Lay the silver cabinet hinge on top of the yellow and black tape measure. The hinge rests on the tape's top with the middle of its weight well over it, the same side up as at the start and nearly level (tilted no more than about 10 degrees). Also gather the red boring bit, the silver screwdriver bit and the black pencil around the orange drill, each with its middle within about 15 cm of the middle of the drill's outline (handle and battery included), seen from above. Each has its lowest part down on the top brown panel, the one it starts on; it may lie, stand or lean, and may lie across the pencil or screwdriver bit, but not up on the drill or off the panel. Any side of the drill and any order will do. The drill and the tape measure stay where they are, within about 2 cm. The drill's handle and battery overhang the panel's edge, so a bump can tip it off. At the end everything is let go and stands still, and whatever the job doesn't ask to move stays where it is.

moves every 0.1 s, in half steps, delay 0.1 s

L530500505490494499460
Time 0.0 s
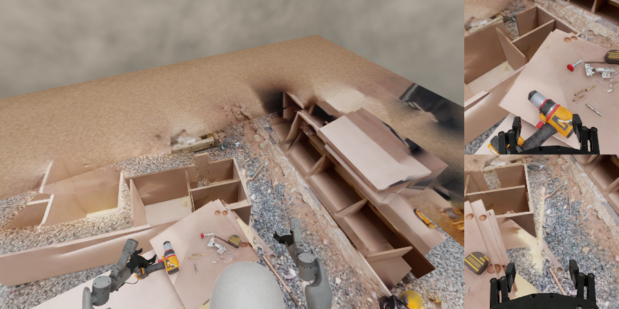C546 R572778382488558581599501514071e593770255 L413781356531559574593498462070e422756235

L557500508482486500460
L552496507490492501464
L553496510490492499483
L561500510482486500493
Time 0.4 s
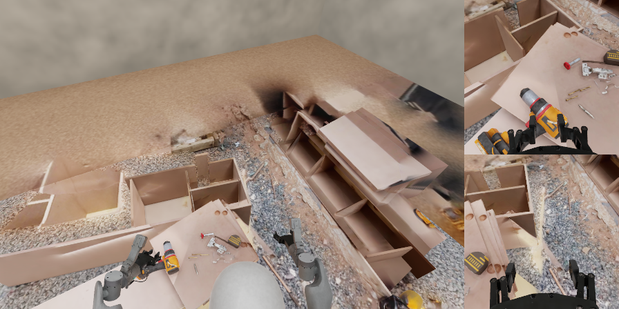C546 R572778382488558581599501514071e593770255 L421782357526566570595495470026e423757237

L567494511484490500500
L567494513486490501500
L571496513482486500500
L568508503476484503500e385410544
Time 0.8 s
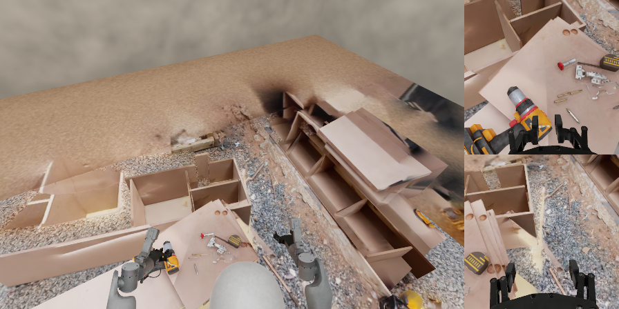C546 R572778382488558581599501514071e593770255 L432780360521572567597491479022e421759243

L583518495466482502500e411440577
L595524492459478504500e432460608
L594526488457478504500e437460620
L596542484453478505500e446458635
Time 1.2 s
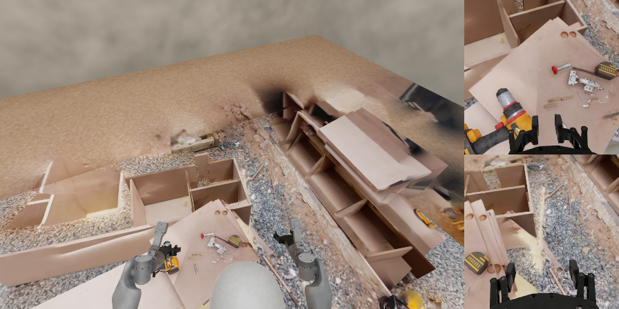C546 R572778382488558581599501514071e593770255 L442780364518575563598488487022e411752251

L593560478449476509500e463466645
L575566476451478509500e480476633
L551578477455480509500e486474613
L529576491467484509500e491470590
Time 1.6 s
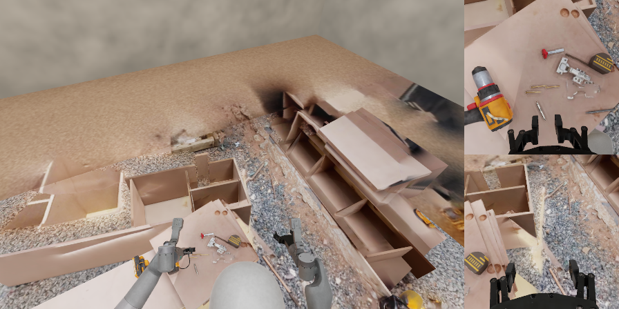C546 R572778382488558581599501514071e593770255 L457788363511588546599486503022e407749269

L514558501479488504500
L504556502484486502500
L504566502480484500500e506490543
L500560500482488500500e506490539
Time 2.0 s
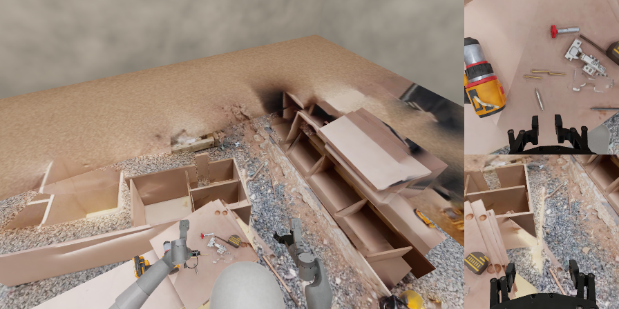C546 R572778382488558581599501514071e593770255 L460802362504595530598490517022e407746281

L498558502482488502500
L502568500480484500500
L504562502482486500500
L502562498482486500500e518502536
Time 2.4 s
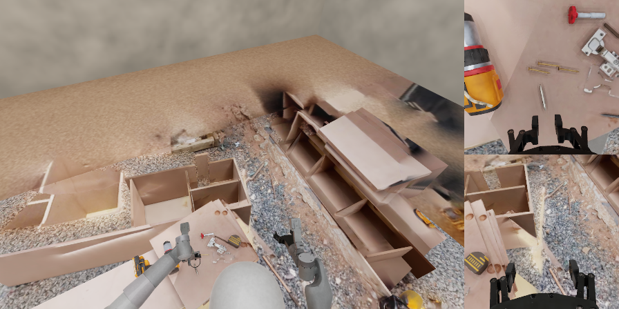C546 R572778382488558581599501514071e593770255 L460816362501599517596494527022e410747288

L500560500482486500500e520500536
L500554502484488500500
L502534502490492499500
L504528500494496499500
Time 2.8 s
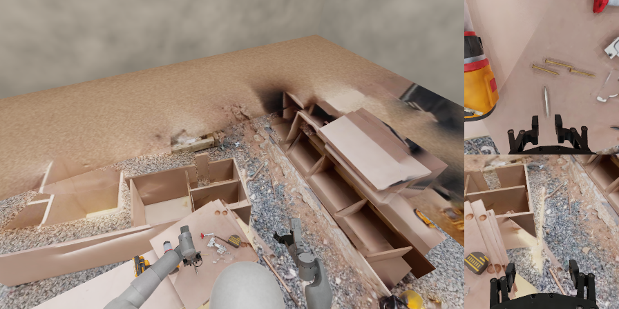C546 R572778382488558581599501514071e593770255 L459827361500600505593498537022e414748294

L502528500496496500500e504490519
L502526500e502486520
L494520503498498502500
L496516502
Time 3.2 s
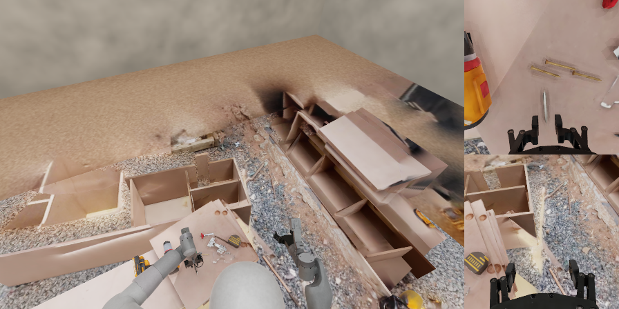C546 R572778382488558581599501514071e593770255 L460832361501600502592498539022e415747297

L502514500498500500500
L502512500
L502512500498498500500e503492512
L502512500e503492514
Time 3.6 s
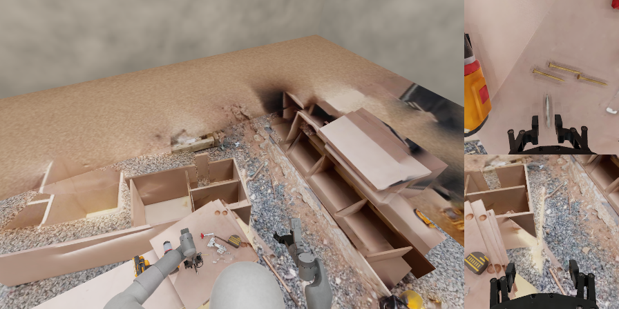C546 R572778382488558581599501514071e593770255 L460835361501600501592499540022e416748298

L498510502
L498506502
hold
hold
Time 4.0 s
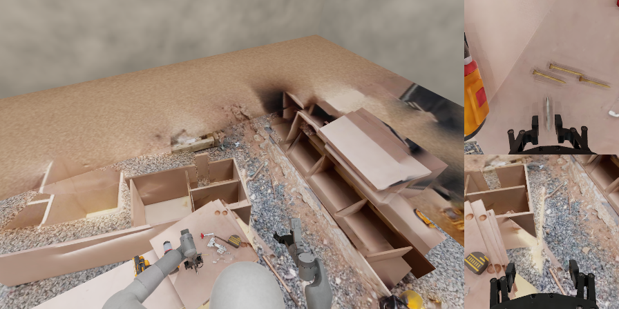C546 R572778382488558581599501514071e593770255 L460837361501600501591499540022e416747299

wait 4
L500506502
L500510502
L500512500
L500508500
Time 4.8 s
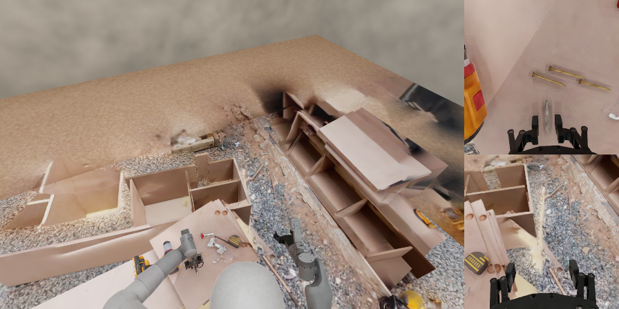C546 R572778382488558581599501514071e593770255 L460838362501600501591499541022e417747299

L502510498498502500500
L502512500
L502512502
L500508502
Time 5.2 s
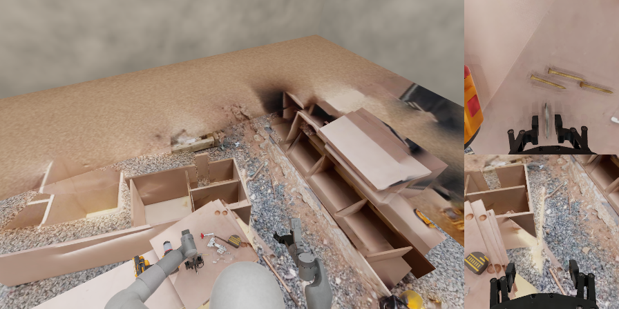C546 R572778382488558581599501514071e593770255 L460840362501600500592499540022e418748300

L500506500
L500508498
L500510498e501496508
L500512496e501496508
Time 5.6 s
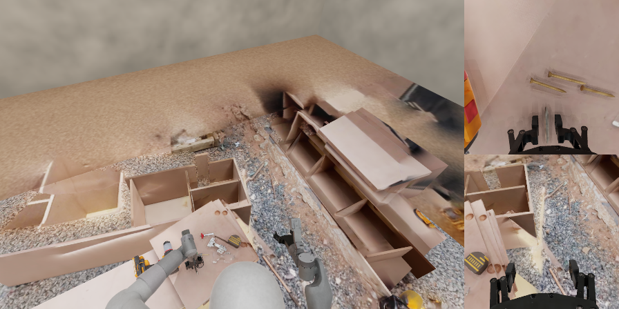C546 R572778382488558581599501514071e593770255 L460842362501600500592499540022e419748300

L498510500
L498510500
L500510500
L500500500
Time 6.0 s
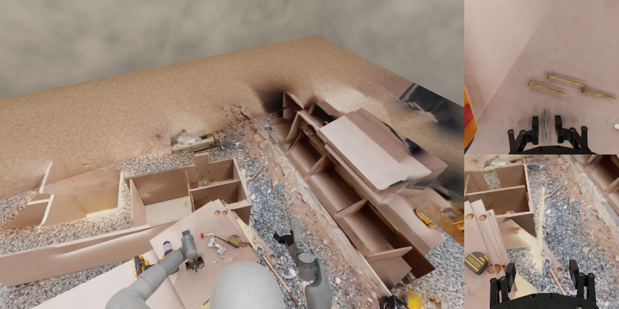C546 R572778382488558581599501514071e593770255 L460843363501600501592499540021e419748301

L500500500
hold
hold
L500506498500500500489
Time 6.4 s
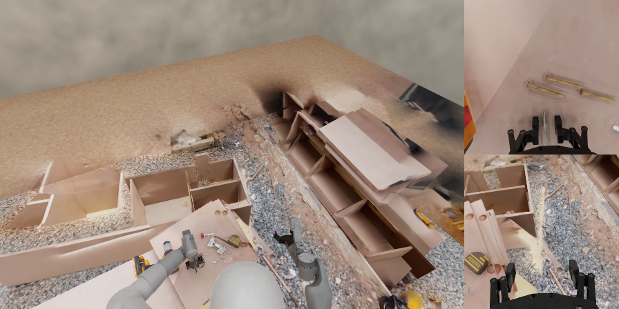C546 R572778382488558581599501514071e593770255 L460843363501600501592499540021e420748302

L500510498500500500489
L498508496500500500493
L497506494
L495506493500500500489
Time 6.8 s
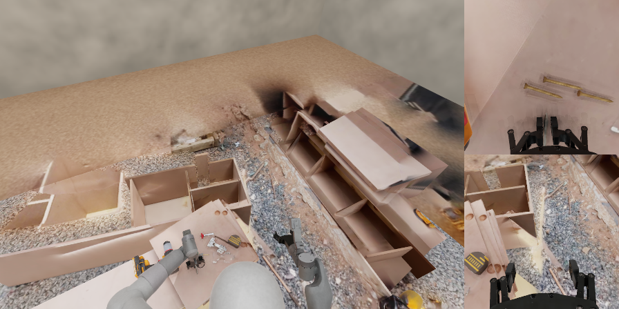C546 R572778382488558581599501514071e593770255 L461844364501600501592498540010e420748302

L495504493500500500489
L494502495
L496502496
L496502498
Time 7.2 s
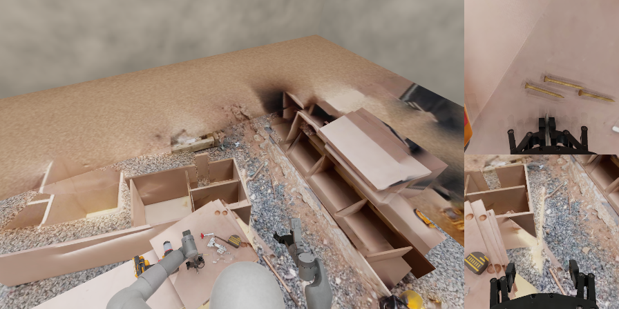C546 R572778382488558581599501514071e593770255 L461844364502600502592498540005e419748301

L496488498
L496472498
L502450504
L505436511
L505458511
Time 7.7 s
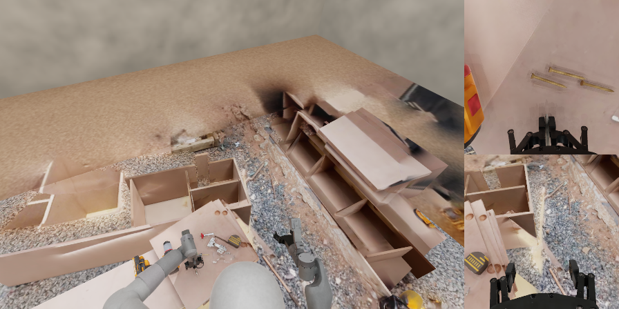C546 R572778382488558581599501514071e593770255 L460838362501600500592499540005e417746300

L503482510
L501494506
L503494506
L503494506
L503494506
L504496504
